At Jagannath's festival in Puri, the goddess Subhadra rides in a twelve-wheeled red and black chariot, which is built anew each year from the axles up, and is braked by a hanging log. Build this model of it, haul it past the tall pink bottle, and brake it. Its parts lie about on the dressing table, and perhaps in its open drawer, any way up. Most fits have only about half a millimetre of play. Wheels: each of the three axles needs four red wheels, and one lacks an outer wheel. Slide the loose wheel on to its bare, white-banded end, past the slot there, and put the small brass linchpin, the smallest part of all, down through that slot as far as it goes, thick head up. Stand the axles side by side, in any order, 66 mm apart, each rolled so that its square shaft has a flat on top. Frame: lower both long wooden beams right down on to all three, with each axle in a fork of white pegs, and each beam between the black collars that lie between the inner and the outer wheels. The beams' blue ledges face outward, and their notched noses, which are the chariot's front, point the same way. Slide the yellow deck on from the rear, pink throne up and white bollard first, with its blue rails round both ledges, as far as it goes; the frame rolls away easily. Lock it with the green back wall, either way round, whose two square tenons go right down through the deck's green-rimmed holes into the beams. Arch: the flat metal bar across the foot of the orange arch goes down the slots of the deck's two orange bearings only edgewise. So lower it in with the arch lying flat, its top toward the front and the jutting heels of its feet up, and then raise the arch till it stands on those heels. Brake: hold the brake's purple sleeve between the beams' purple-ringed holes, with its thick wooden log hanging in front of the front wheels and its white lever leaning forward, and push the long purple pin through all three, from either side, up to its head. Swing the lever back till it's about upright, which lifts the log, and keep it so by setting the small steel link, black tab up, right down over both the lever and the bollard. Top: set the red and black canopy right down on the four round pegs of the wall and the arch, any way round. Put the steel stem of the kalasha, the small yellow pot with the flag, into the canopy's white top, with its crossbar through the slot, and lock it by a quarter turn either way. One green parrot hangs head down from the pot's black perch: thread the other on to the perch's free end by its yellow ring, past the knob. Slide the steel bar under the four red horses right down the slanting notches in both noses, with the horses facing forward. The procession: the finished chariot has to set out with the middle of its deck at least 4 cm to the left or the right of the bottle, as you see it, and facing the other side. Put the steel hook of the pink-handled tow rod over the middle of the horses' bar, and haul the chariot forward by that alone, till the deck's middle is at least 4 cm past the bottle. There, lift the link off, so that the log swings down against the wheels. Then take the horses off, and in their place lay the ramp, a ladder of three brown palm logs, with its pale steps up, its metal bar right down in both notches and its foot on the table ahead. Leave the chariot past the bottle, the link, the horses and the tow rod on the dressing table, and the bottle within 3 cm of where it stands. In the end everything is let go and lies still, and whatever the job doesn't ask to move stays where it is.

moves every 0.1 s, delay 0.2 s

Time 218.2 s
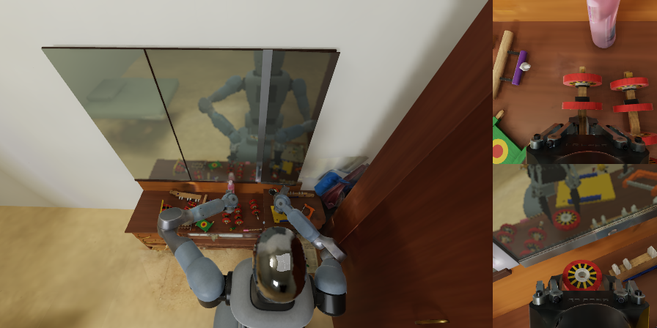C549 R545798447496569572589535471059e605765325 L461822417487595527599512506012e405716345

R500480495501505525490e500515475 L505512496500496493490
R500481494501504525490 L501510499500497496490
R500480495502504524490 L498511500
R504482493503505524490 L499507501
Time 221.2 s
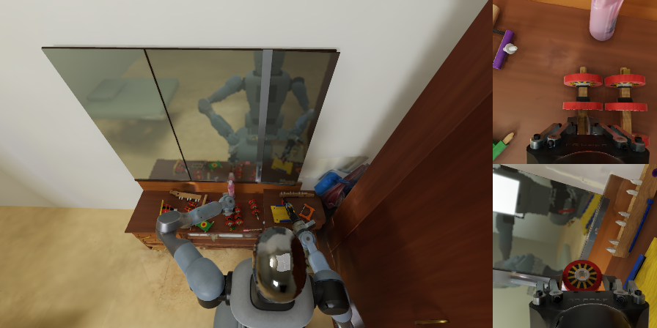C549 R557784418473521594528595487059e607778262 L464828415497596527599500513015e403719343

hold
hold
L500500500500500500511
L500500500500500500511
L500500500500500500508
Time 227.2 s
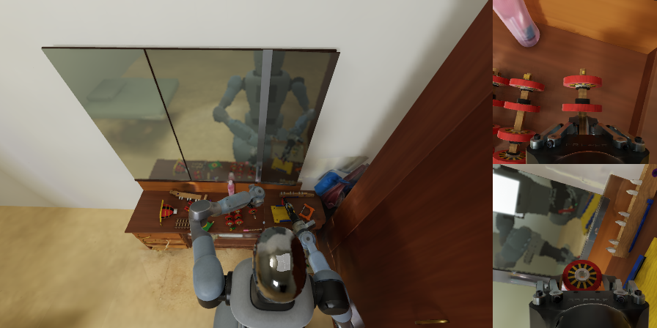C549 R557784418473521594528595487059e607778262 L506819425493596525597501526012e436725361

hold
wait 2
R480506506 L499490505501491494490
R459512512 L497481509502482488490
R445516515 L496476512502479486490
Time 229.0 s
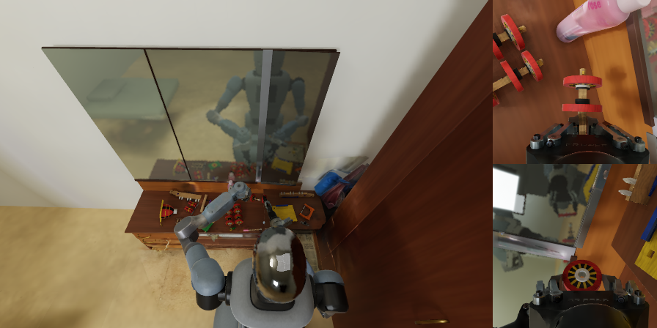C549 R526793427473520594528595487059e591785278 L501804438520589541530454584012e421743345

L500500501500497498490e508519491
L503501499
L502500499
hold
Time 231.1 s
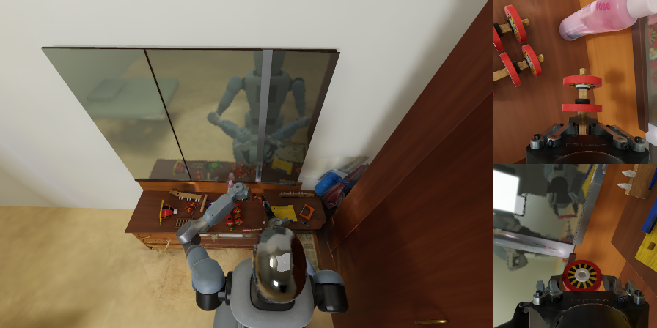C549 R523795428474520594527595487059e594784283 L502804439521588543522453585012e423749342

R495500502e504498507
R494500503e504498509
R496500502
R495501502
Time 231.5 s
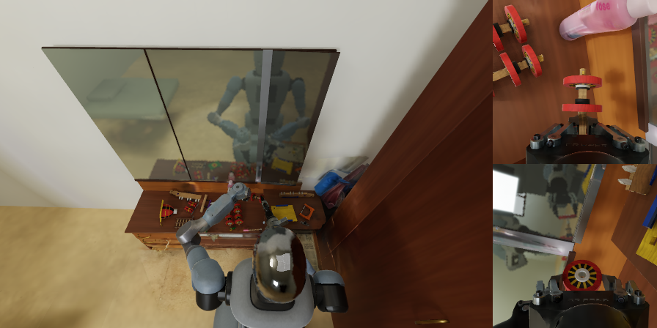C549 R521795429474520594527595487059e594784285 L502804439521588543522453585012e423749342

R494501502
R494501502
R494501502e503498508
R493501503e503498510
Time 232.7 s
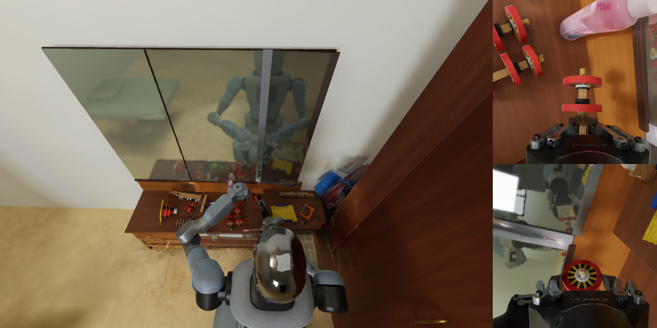C549 R516797432474520594527595487059e594783291 L501804439521588543522453585012e423749342

R498499500
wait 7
R500500499
R500500499500500500518
R500500499500500500518
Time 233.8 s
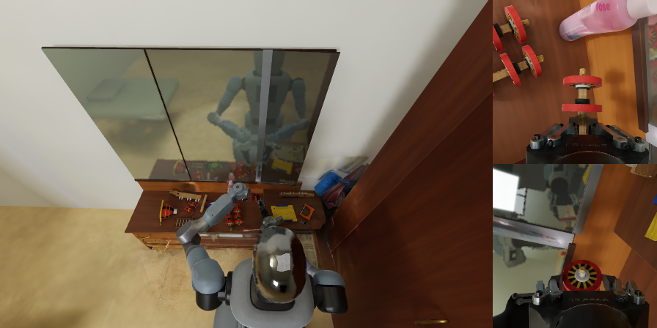C549 R515798432474520594527595487059e594783293 L501804439521588543522453585012e423749342

R500500499500500500516
R501501500500500500505
hold
hold
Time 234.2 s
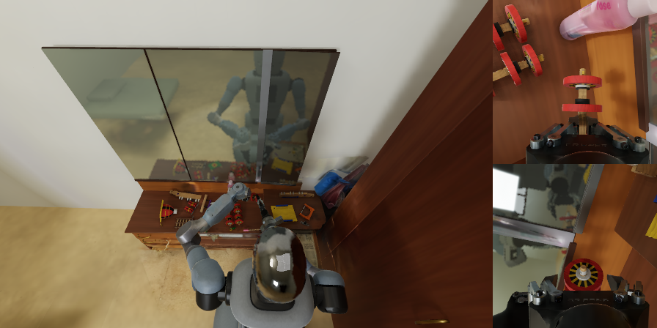C549 R515797432474520594527596488075e594783292 L502804439521588543522453585012e423749342

hold
R504498488
R507495477
R510491471 L498502495500508505490e500500500
R511487472 L497504490499517510490e498494504
R516481479501500500460 L498505487499520512490
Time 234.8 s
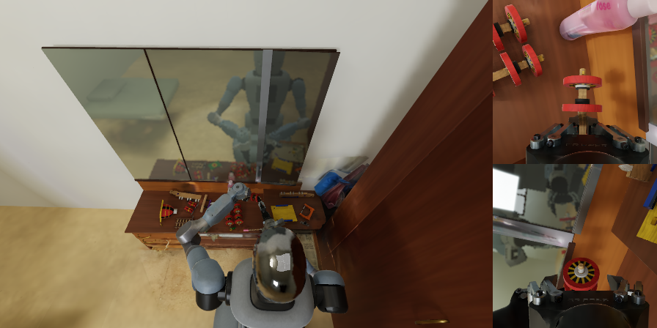C549 R517796426474520594527595487075e597783288 L501804439520588543525453585012e423749343

R521476485501500500460 L495504489500520512490
R517479492500500500465 L494506489499520512490
R510486494500500501484 L495507489499520513490
R503493497500500501494 L495510490499519513490
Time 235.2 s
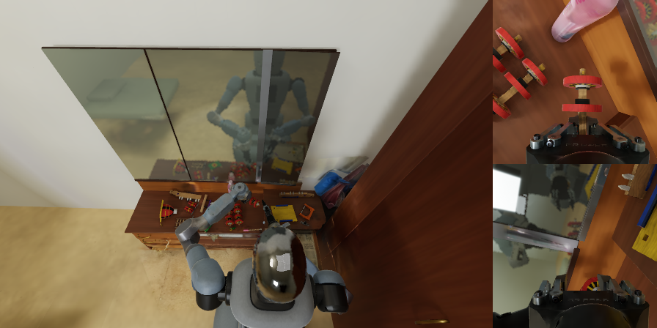C549 R524790419474520594528595488041e605780282 L501806433517592536555461574012e422746345

R502499498 L495513488499519513490e499484510
R500500500 L495517488499520513490e499484509
L494519489499520513490
L494523489499520513490
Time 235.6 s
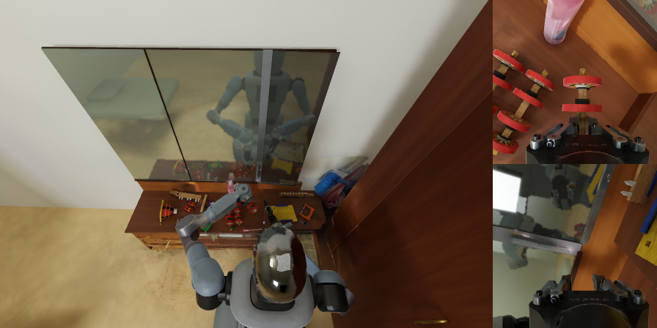C549 R525788418473520594527596488031e607779281 L500811428510595530580474554012e422741348

L495525488499520512490
L495522490499517510490
L496518492499513509490e504490507
L497513495500510507490e504489508
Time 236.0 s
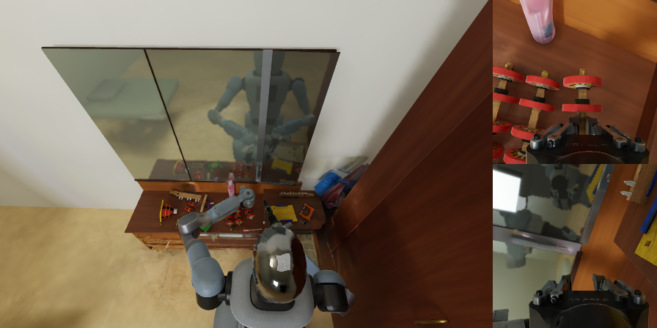C549 R525788418473520594527596488031e607779281 L498820422502596527595490529012e424738350

L497510497500508506490
L497511499500505503490
L499512500500503502490
L497508500
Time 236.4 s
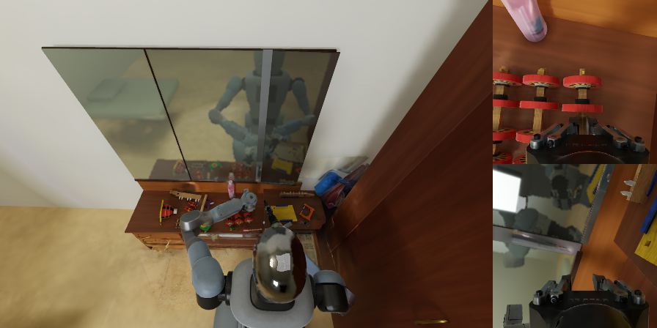C549 R525788418473520594527596488031e607779281 L497826420497596527599499515012e425736352

L499504499e501496502
Le500495502
L498499501
L499499501
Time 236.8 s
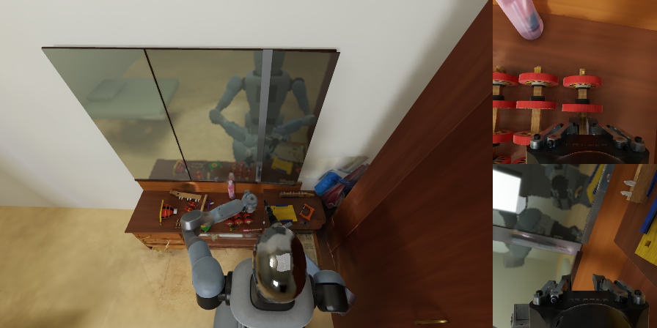C549 R525788418473520594527596488031e607779281 L497828420496596526599501513012e426736352

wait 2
R496500511505495492491 L499500502
R493501521510490484491 L498501503
R494503527511489481494 L498501502500500500514
R492505527511488481500
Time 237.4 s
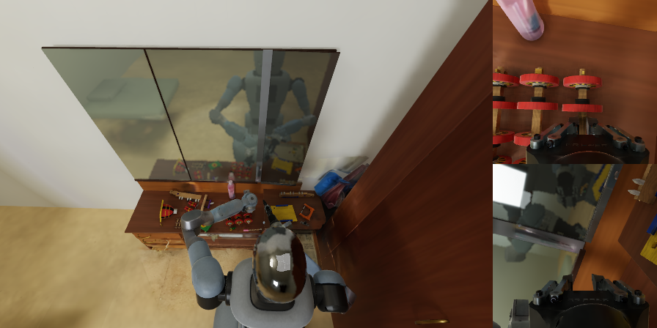C549 R524787420470517594534594494026e608778284 L497828420496596527599501513012e426736353

R491503528511488481500 Le500492504
R494505528511489481500e504492528 L500500500500500500492e500491504
R493504527511488481500e502492527 L498499501500500500489
R493506525510488481500 L500501499499500500492
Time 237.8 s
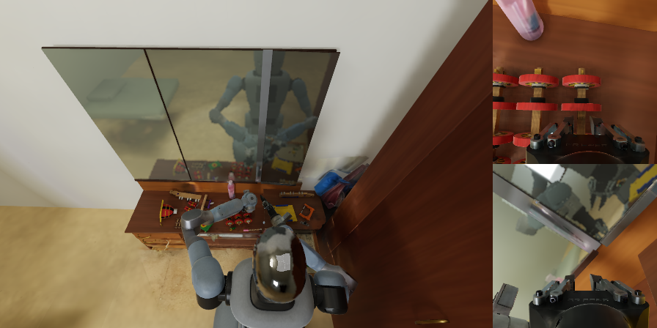C549 R520788431458511590557580517023e612774296 L497828420496596527599500513023e426734353

R493505522510487482500 L500501499499500500510
R494507518509486482500 L501501499500500500511
R496510514508486482500 L500500500500500500508
R495509510508485482500 Le500491504
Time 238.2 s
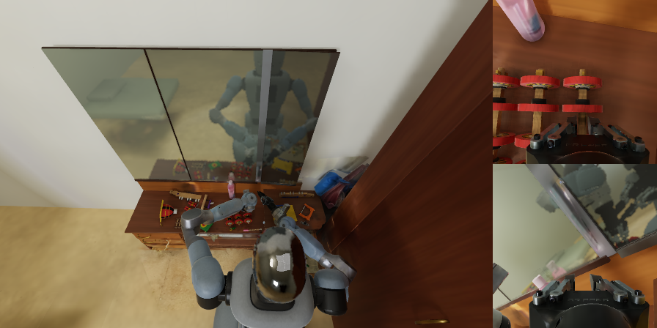C549 R516789440444510582569559541023e613770307 L497828420496596526599501514020e426733354

R495511504507484482500 Le500491504
R496512501505483483500
R496513495504482483500 L501485496
R497513492504482483500e504484518 L502470491
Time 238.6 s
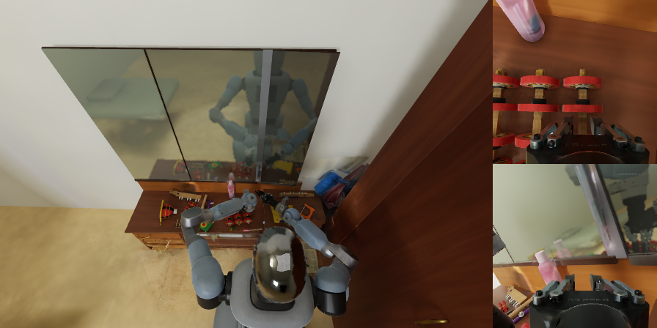C549 R513793442429517569569536563023e616762317 L497828421496596526599501513024e426731354

R497514488503482484500e503485516 L496462491501503500496
R497515485501482485500 L488464490502507501500
R497515482501482484500 L467476490503515505500
R498515481501482484500 L453486490504522507500e458471480
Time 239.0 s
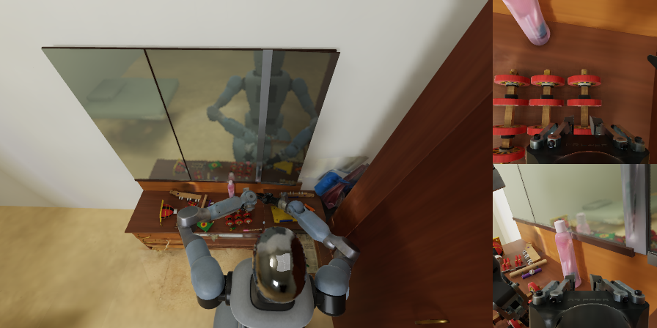C549 R510798437419532549556517581023e618755325 L495818417495596527599502511023e421727353

R497515479500481484500 L443493488504523509500e454470473
R497516479500481484500 L443492487503523509500
R496515480500481485500 L457494488502518507500
R496516479500481485500 L467496490501513505500
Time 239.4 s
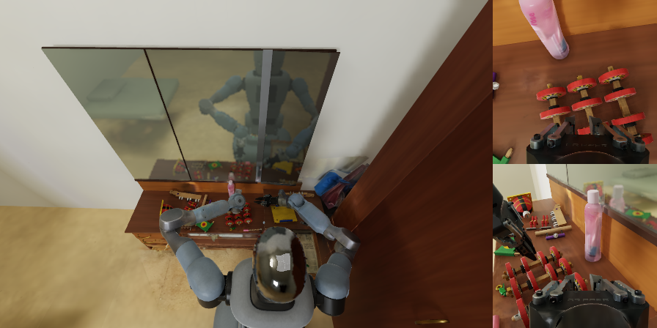C549 R510805429418550527534506594023e618746334 L475811415494594534597513482021e405718345

R497515480500481484500 L475497490501512504500e482476484
R497514479500481484500 L472497492501511504500e485464488
R497511484501484487500e483491517 L471497493500512504500
R498510487501488490500e485495512 L469498493500511505500
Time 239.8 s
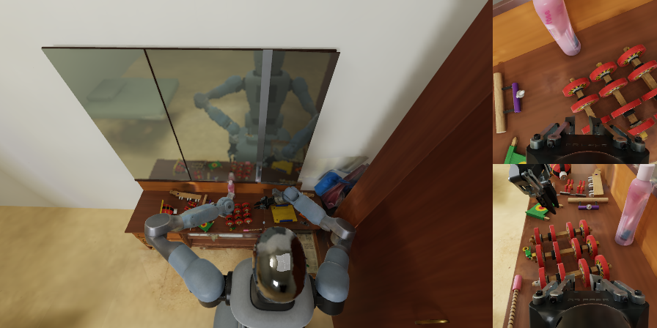C549 R508811419426568505507501600023e613739343 L461809412494592539590521463021e395710335

R498508490500492493500 L468499493500511506500
R499506492500493494500 L470499492500511505500e493468488
R500504495500495496500 L468499492499511505500
R500503497500497497500 L468500492499511506500
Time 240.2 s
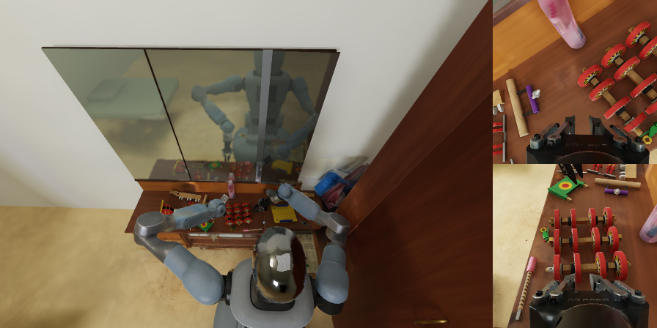C549 R507814414436577494491500600023e608736348 L450808410495591541581528448021e391697331

R501502498 L468502492498510506500
L470502491498510505500e496481488
L468502493498510506500
L467503494498510506500
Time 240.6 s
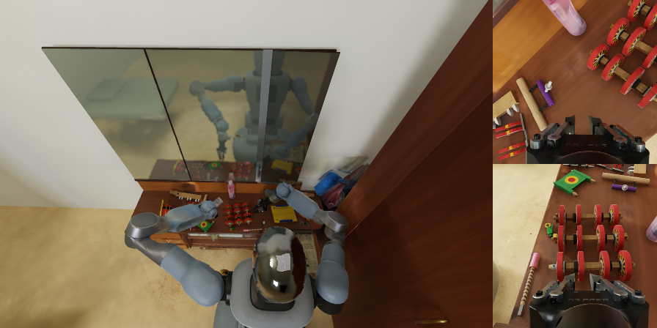C549 R507815414439579492487500599023e606735349 L438808408494591541568534435021e389689325

L468503494498509506500
L468503493498509506500e502480495
L470504494497510506500e506476500
L467504494497510507500
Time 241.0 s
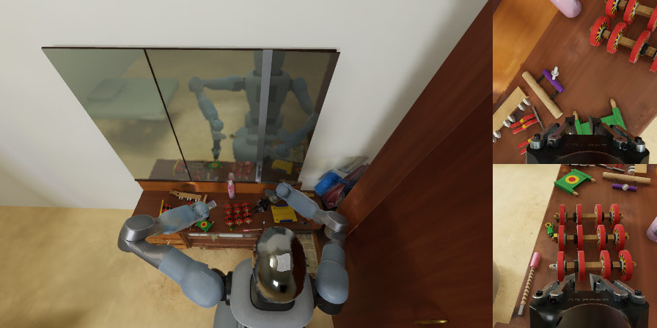C549 R507815413439579492487500599023e606735349 L426809406493591541553538425021e387684321

L466504494497509507500
L468505493497509506500e507482502
L468505494497509507500e510481507
L466504494496509508500
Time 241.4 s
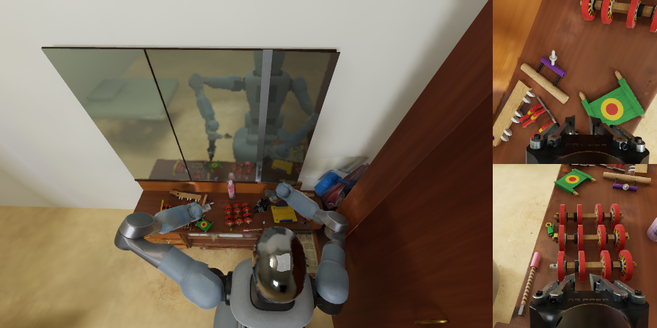C549 R507815413439579492487500599023e606735349 L415811404491591539537540416021e389678321

L468505493496509507500
L468505494496509507500
L457509491495512511500
L446511491493516515500
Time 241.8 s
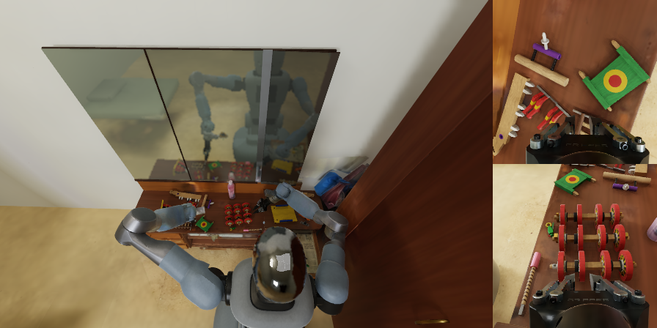C549 R507815413439579492487500599023e606735349 L404813403487592537519539410021e392672324

L440514488492517516500
L439514488492517516500e502507507
L439515487492517517500e497512503
L441515488492516516500
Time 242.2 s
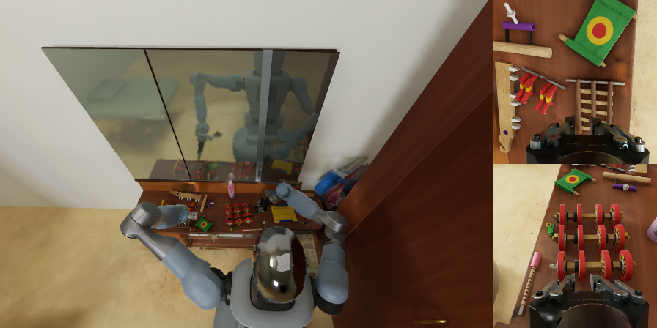C549 R507815413439579492487500599023e606735349 L385817401478591534488532406021e396671329

L442515487492517516500
L440514488492517517500e497517504
L449512487493513514500e491518496
L460510489495509509500
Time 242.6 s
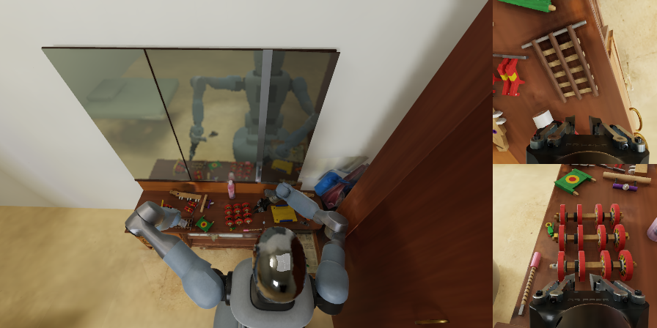C549 R507815413439579492487500599023e606735349 L364822398466588533456517412021e397676332

L471506494496507507500
L474504493496506507500e493510494
L482502494497504505500e489509488
L487502494
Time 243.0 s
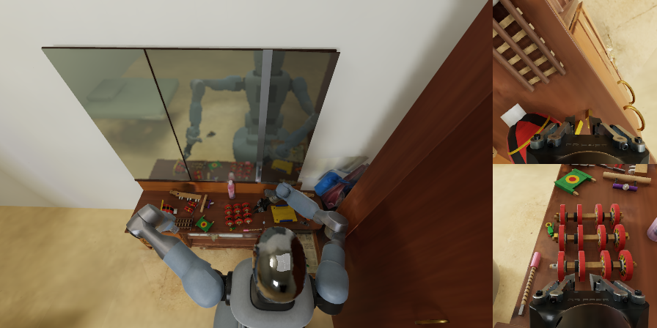C549 R507815413439579492487500599023e606735349 L350826396459585534442504419021e395681332

L493500497
L494499496
L496499496
L496499496
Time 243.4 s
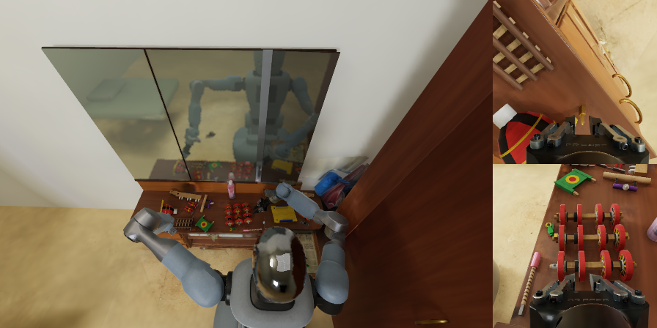C549 R507815413439579492487500599023e606735349 L347827395458584534440501420021e392683329

L496500496
L496500496
L497499497
L498499498
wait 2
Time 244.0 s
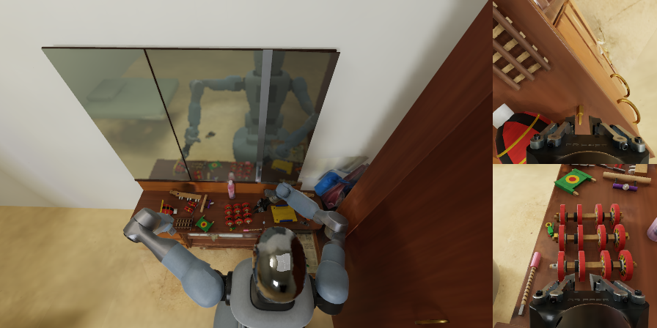C549 R507815413439579492487500599023e606735349 L346826394457584533440501420021e392683329

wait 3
L500501500503507503500
L500502500505513505500
L501506494505515505500
L501506495506515505500e484512478
L501506494506514505500e481515474
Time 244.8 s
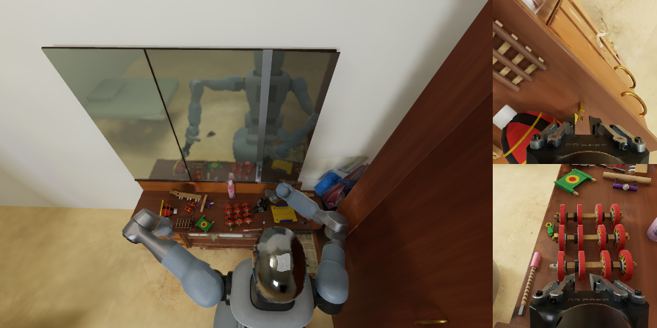C549 R507815413439579492487500599023e606735349 L346826395458580543431502428021e391684327

L501506495507513504500
L503505500507515505500
L500506498506514506500
L497507498504511505500e489518481
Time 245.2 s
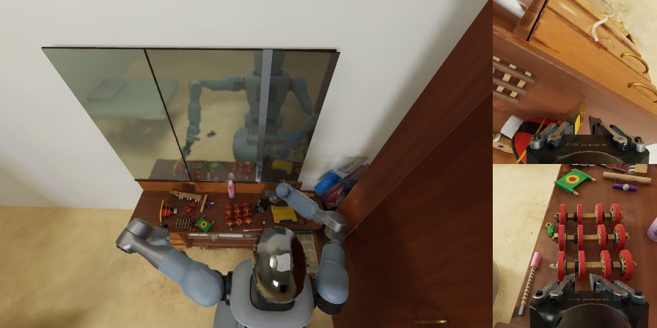C549 R507815413439579492487500599023e606735349 L346827395463572559417502445021e386689320

L497507501503509503500e488518479
L494506506502503501500
L496506510
L499504508
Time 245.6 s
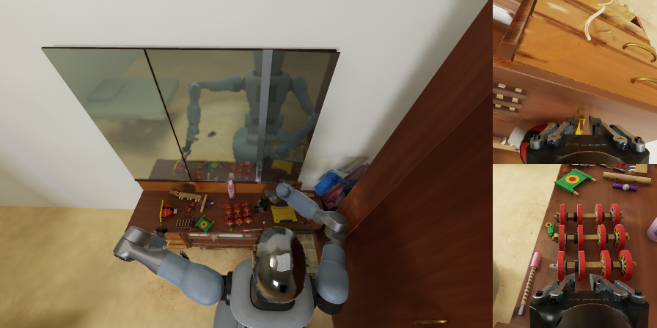C549 R507815413439579492487500599023e606735349 L345830394468567567410500457021e383695316

L499503504e498506496
L499503503e497506493
L499501502501500500479
L500500501501500500479
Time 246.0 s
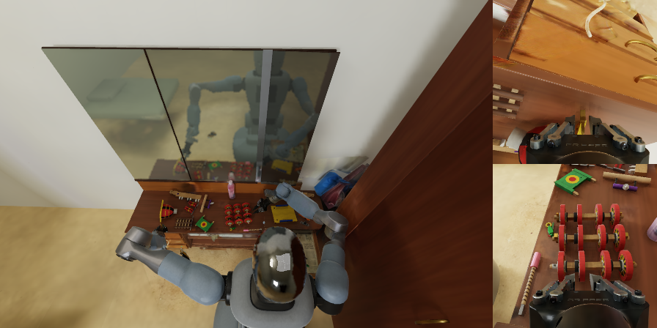C549 R507815413439579492487500599023e606735349 L345832397468566568409500458021e383698316

L500500500500501500488
L500500501500501500494
L500500501500500500494
L500500501500500500494
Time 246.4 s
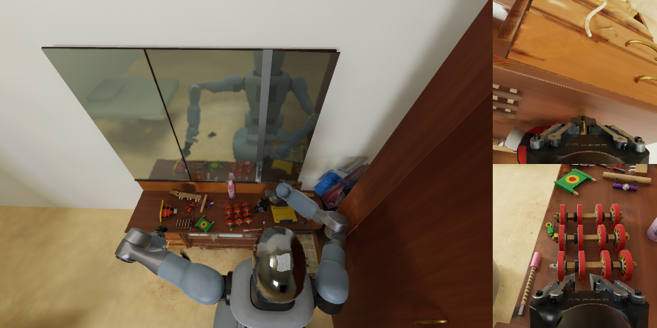C549 R507815413439579492487500599023e606735349 L344832397468566568409500458007e383699315

L503493499
L505486496
L504490497
L503496500
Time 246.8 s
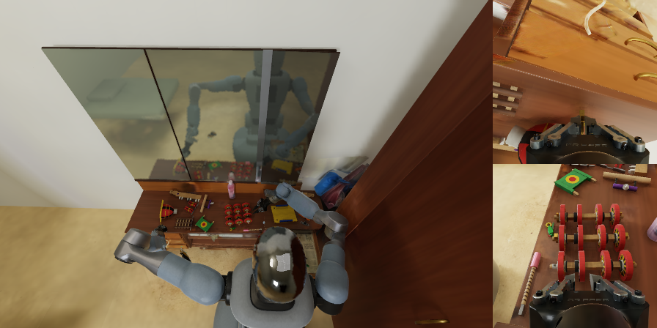C549 R507815413439579492487500599023e606735349 L344830397468566568409499458007e382698314

hold
hold
hold
hold
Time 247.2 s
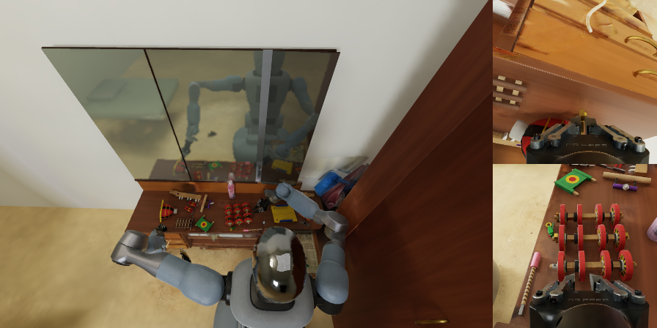C549 R507815413439579492487500599023e606735349 L345828396468566568409500458007e381695312

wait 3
L502500498498493493494
L504500497496486487494
L506496502496483484494
L508495505496483484494
L507495505496483484494
L507495504496483484494
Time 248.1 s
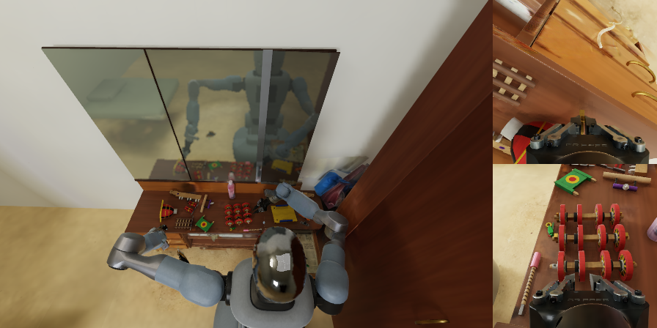C549 R507815413439579492487500599023e606735349 L347830394469576557420512441007e380694308

L503494504496483485494
L503495504496483485494e498503496
L502496503496483485494e499504498
L503497502496483485494
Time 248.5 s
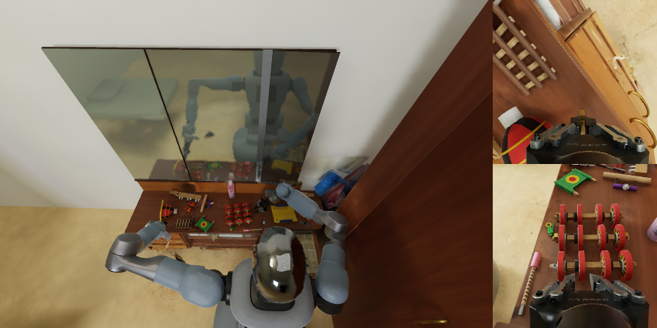C549 R507815413439579492487500599023e606735349 L350829393476587543442523422007e380693306

L502498501495483485494
L502498502495483485494
L500498501495483485494
L500499500495483485494
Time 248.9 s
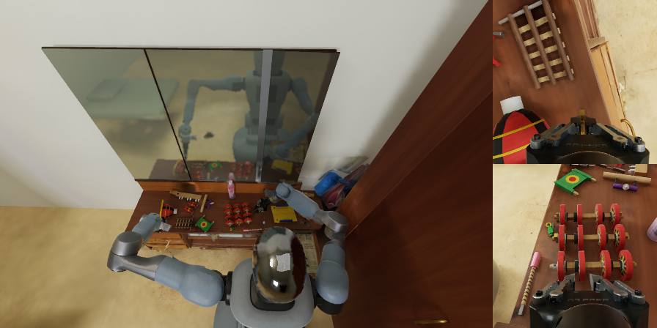C549 R507815413439579492487500599023e606735349 L354829393489594532470528409007e380694308

L500500501495483486494
L500501501495483486493
L500502500495483486493
L499502499495483486493e505518512
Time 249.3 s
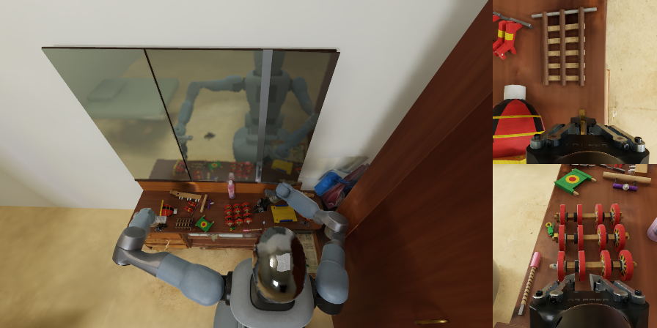C549 R507815413439579492487500599023e606735349 L356829392505597524500524403007e382696313

L499503499495483485493e505522512
L499504500495483485493
L497504499495486489493
L497504499496489492493
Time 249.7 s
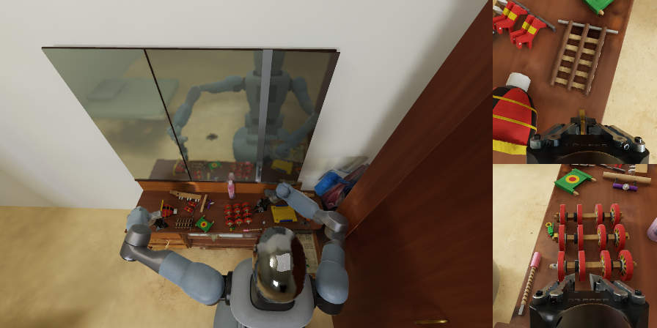C549 R507815413439579492487500599023e606735349 L359830392523595520529513405007e384702318

L498503500497491493493
L498503500498492494493
L497505500499495497493
L497507499499497498493
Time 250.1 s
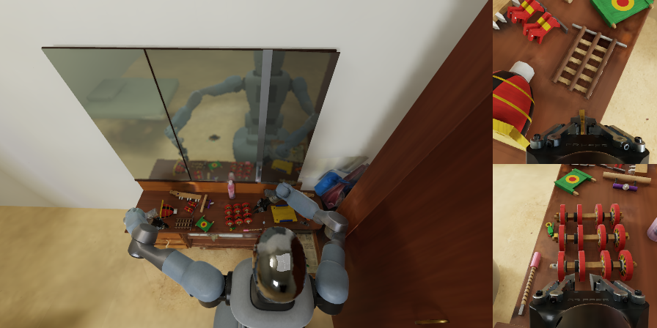C549 R507815413439579492487500599023e606735349 L360831391533593519544503410007e387710323

L499506501
L498504501500498500493
L499501501500498500514
L500501500500499500511
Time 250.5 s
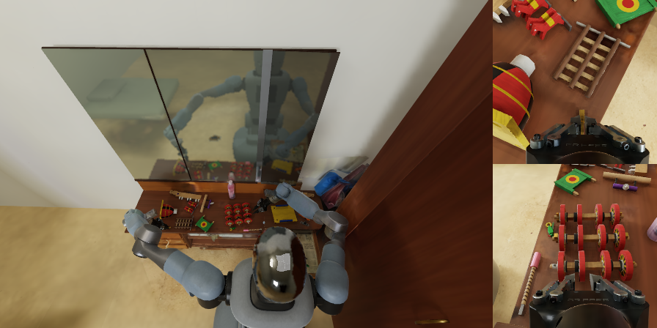C549 R507815413439579492487500599023e606735349 L360833391535592519547501412007e388714324

L500500501500500500509
hold
hold
hold
